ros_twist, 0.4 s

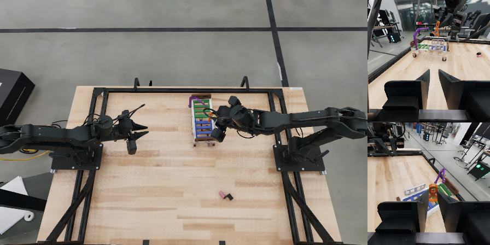R 128 -101 185, 52 68 -52, 85 -47 23, 15. L 85 185 128, 28 -90 -35, -96 -29 -1, 17. Camera -318 14 1017, 44 1 -90, 1 -100 0

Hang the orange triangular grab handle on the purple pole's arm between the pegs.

right_twist: {linear: {x: 0.074, y: 0.026, z: -0.029}, angular: {x: 0.33, y: 0.30, z: -0.41}}
right_gripper: {position: 0.000}
left_twist: {linear: {x: 0.000, y: 0.000, z: 0.000}, angular: {x: 0.00, y: 0.00, z: 0.00}}
left_gripper: {position: 0.016}
